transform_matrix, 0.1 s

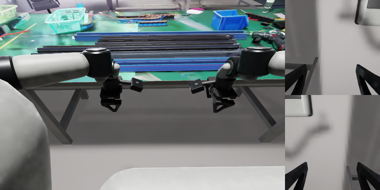R 429 -209 44, 1 -1 -100, 100 -1 1, 73. L 436 174 51, 5 2 -100, -100 -3 -5, 73. Base. Camera 65 61 463, 70 1 -71, -1 -100 -2
right matrix: 0.008 1.000 0.009 0.429 1.000 -0.008 -0.012 -0.209 -0.012 0.009 -1.000 0.044; gripper: 0.073
left matrix: 0.032 -0.998 0.045 0.436 -0.999 -0.032 0.016 0.174 -0.014 -0.046 -0.999 0.051; gripper: 0.073
base: 0.000 0.000 0.000

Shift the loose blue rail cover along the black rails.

right matrix: 0.008 1.000 0.009 0.453 1.000 -0.008 -0.012 -0.215 -0.012 0.009 -1.000 0.053; gripper: 0.066
left matrix: 0.032 -0.999 0.038 0.457 -0.999 -0.031 0.009 0.166 -0.008 -0.039 -0.999 0.060; gripper: 0.066
